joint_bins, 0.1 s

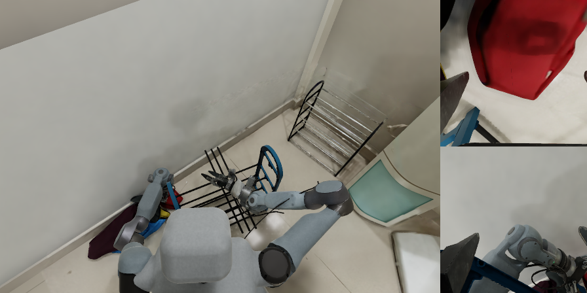R joints -156 -38 76 110 131 33 -32, 466 7 484, 53 85 0, 54 -34 -77, 92. L joints 34 -68 0 -63 -118 1 -78, 513 260 103, 6 5 -100, 96 -29 4, 101. Camera -90 -47 1591, 54 -2 -84, -4 -100 0

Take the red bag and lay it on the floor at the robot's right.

128 128 128 128 128 128 128 234 128 126 132 136 131 131 136 255
